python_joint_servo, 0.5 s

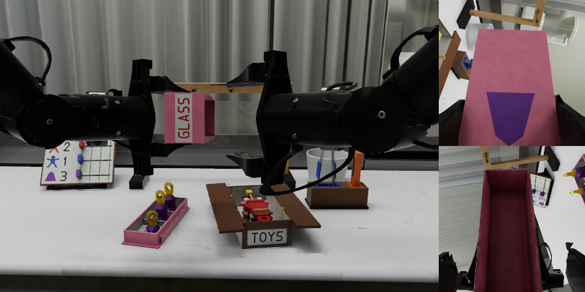R joints 42 68 -19 2 -36 98, 259 -68 224, 75 64 -14, -19 1 -98, 88. L joints -39 90 -33 2 -45 -100, 322 15 212, 75 -65 -14, 19 1 98, 65. Camera -271 -71 323, 97 5 -25, 5 -100 0
right.servo_j([0.739, 1.193, -0.339, 0.031, -0.627, 1.703])
right.gripper.move(0.088)
left.servo_j([-0.689, 1.570, -0.572, 0.037, -0.780, -1.746])
left.gripper.move(0.065)

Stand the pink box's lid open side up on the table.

right.servo_j([0.752, 1.321, -0.406, 0.066, -0.695, 1.676])
left.servo_j([-0.689, 1.571, -0.574, 0.037, -0.780, -1.748])
left.gripper.move(0.061)
